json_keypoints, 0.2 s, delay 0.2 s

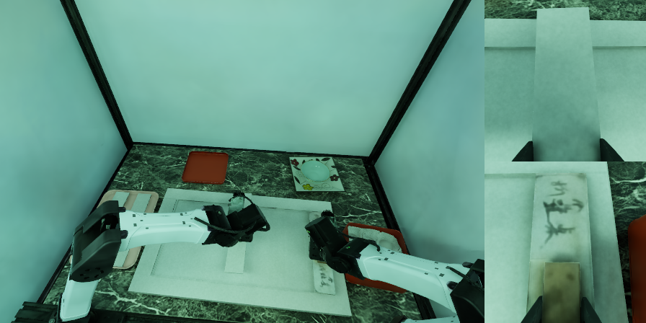R 272 -269 58, 58 -8 -81, -8 -100 5, 29. L 296 1 95, 60 -10 -79, -5 -99 9, 53. Camera -111 -31 817, 69 5 -72, 8 -100 1
{"right": {"points": [202.1, -259.2, 154.4, 274.2, -244.9, 56.5, 270.3, -293.6, 58.7]}, "left": {"points": [223.7, 13.4, 189.4, 294.5, -35.0, 97.9, 298.0, 37.7, 91.3]}}

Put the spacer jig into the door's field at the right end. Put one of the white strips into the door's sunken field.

{"right": {"points": [203.8, -252.1, 149.6, 277.4, -236.5, 54.2, 275.9, -273.9, 54.3]}, "left": {"points": [215.5, -31.0, 163.0, 284.3, -67.4, 65.6, 286.3, 0.4, 65.3]}}
